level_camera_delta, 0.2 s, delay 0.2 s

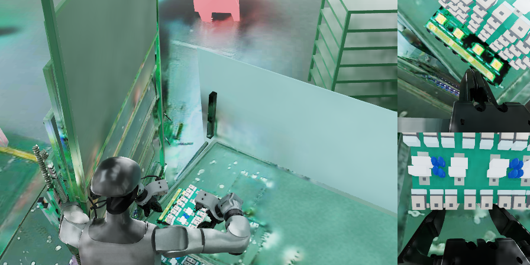R 18 1323 1082, -52 81 27, 46 0 89, 74. L -134 1323 1129, 54 84 12, 25 -2 -97, 0. Camera 1337, 0 65 76, 100 0 0

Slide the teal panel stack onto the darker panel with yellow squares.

R470498517491500482499 L500500501500500500500
